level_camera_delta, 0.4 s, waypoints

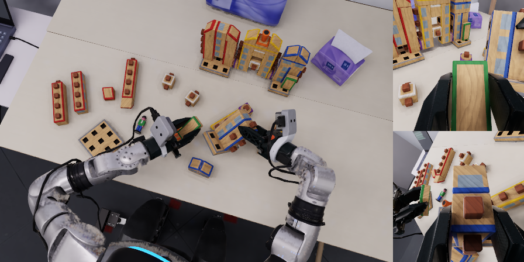R 121 698 217, -66 42 62, 69 66 29, 31. L -10 711 227, 82 21 53, 56 -8 -83, 31. Camera 857, 0 96 29, 100 0 0

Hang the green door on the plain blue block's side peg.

R500500500500500500469 L554464464516512481469
